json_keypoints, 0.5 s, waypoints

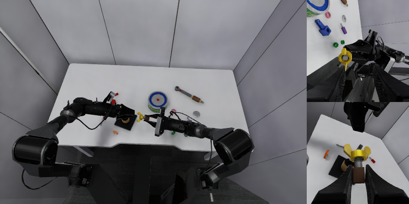R 251 0 172, 33 90 -27, 86 -17 48, 15. L 246 77 231, 4 -92 -38, -12 -38 92, 39. Camera -89 -22 936, 50 -1 -87, 2 -100 2
{"right": {"points": [211.0, -108.5, 205.1, 235.5, 2.8, 163.8, 265.9, -3.1, 180.7]}, "left": {"points": [240.7, 187.9, 276.4, 242.4, 65.7, 258.0, 249.7, 88.4, 203.6]}}

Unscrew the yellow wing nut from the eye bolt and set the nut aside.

{"right": {"points": [209.8, -108.2, 206.6, 240.6, 2.7, 171.1, 257.8, -0.8, 180.8]}, "left": {"points": [246.0, 177.9, 247.8, 244.9, 55.5, 229.7, 254.3, 78.3, 174.9]}}
